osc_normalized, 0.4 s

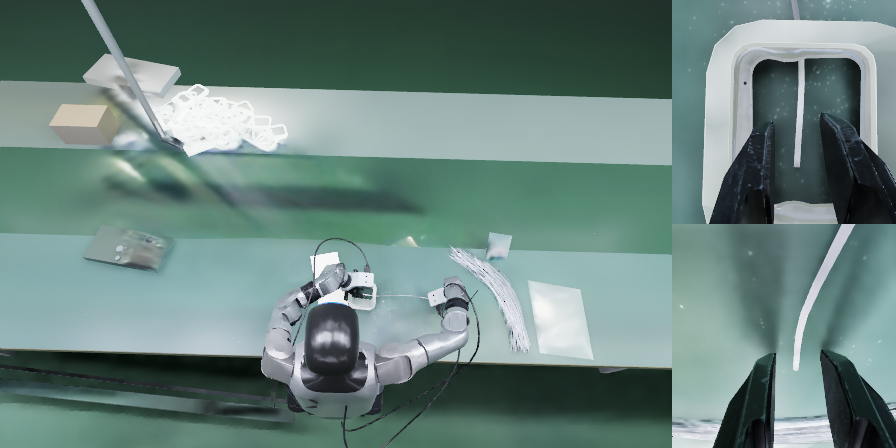R 265 -423 12, 6 -40 -92, 99 14 1, 21. L 283 -88 12, -6 -57 -82, -100 8 1, 20. Camera -150 6 1191, 51 0 -86, 3 -100 1

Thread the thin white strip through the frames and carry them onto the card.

[-0.001, 0.000, -0.008, 0.000, 0.000, 0.000, 0.51, 0.001, -0.003, -0.007, 0.000, 0.000, 0.000, 0.52]
